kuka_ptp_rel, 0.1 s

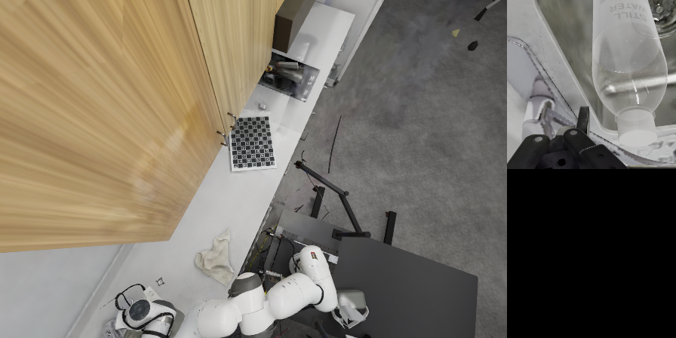R joints 35 47 -2 -75 37 145 -63, 682 505 136, 19 51 -84, -94 34 0, 71. Camera 317 -65 1337, 10 -28 -96, -94 -35 0

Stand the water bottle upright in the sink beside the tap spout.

PTP_REL {A1 -0.25, A2 -3.20, A3 -0.49, A4 -2.57, A5 0.01, A6 -0.87, A7 -0.29}
GRIP(70.9)
